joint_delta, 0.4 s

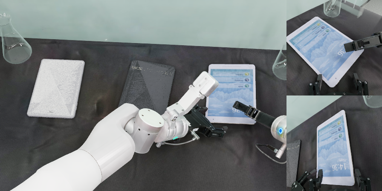R joints 58 55 -83 -80 123 12 -17, 589 -279 51, 70 28 -66, -17 -83 -53, 70. L joints -60 -8 85 -29 -65 12 -16, 583 -190 18, 44 -71 -55, -81 -58 10, 70. Camera 107 -13 840, 56 1 -83, 2 -100 0

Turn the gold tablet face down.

R495518508387466379423496 L500496499507499501487500
